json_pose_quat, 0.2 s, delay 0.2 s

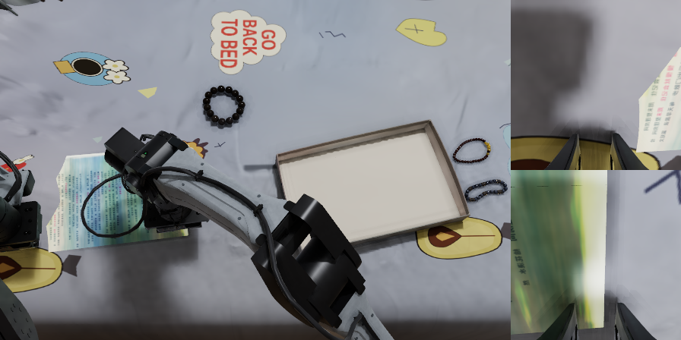R 289 125 40, 1 -1 -100, 14 -99 1, 26. L 250 385 55, 0 0 -100, 14 -99 0, 22. Camera -1 2 873, 43 -1 -91, 0 -100 0
{"right": {"position": [0.289, 0.125, 0.040], "rotation": [0.005, 0.998, 0.069, 0.007], "gripper": 0.026}, "left": {"position": [0.250, 0.385, 0.055], "rotation": [0.001, -0.997, -0.073, 0.000], "gripper": 0.022}}

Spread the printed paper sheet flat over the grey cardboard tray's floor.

{"right": {"rotation": [0.004, 0.998, 0.070, 0.007], "gripper": 0.023}, "left": {"position": [0.251, 0.388, 0.053], "rotation": [0.002, -0.997, -0.071, 0.000], "gripper": 0.019}}
